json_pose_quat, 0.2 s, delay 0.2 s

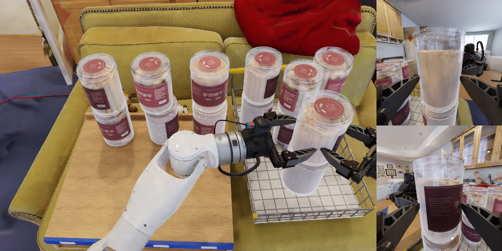R 461 -316 370, 67 74 -1, 74 -67 -1, 87. L 481 -248 366, 18 -98 -2, -98 -18 0, 87. Camera 4 -1 966, 65 4 -76, 1 -100 -4
{"right": {"position": [0.461, -0.316, 0.370], "rotation": [0.286, -0.653, -0.284, -0.641], "gripper": 0.087}, "left": {"position": [0.481, -0.248, 0.366], "rotation": [0.449, 0.550, -0.455, 0.538], "gripper": 0.087}}

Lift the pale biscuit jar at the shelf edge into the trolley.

{"right": {"position": [0.475, -0.382, 0.343], "rotation": [0.272, -0.653, -0.272, -0.653]}, "left": {"position": [0.494, -0.330, 0.343], "rotation": [0.475, 0.524, -0.475, 0.523]}}
